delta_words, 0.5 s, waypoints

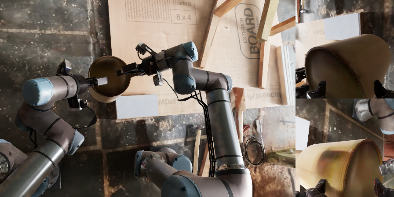R 138 865 234, -71 68 -16, -67 -73 -14, 88. L 32 867 202, 58 75 33, -79 61 0, 88. Camera 1136, 27 95 15, 96 -28 0

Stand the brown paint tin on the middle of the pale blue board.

R right 35 up 2 near 21 tipaway 0 L right 41 up 4 near 21 tipright 1 close 1
